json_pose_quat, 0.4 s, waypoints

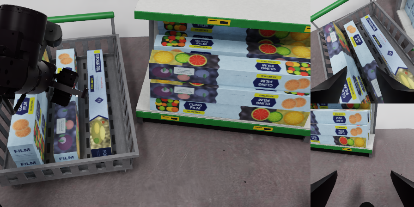R 240 -314 111, 97 -4 -26, -4 -100 -1, 92. L 468 173 183, 72 -6 -69, -32 -91 -25, 49. Camera -48 18 617, 71 -6 -70, -8 -100 0
{"right": {"position": [0.240, -0.314, 0.111], "rotation": [0.008, 0.793, -0.019, 0.608], "gripper": 0.092}, "left": {"position": [0.468, 0.173, 0.183], "rotation": [0.055, -0.897, 0.201, -0.390], "gripper": 0.049}}

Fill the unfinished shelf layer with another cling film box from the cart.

{"left": {"position": [0.468, 0.202, 0.182], "rotation": [0.036, -0.937, 0.094, -0.336], "gripper": 0.051}}
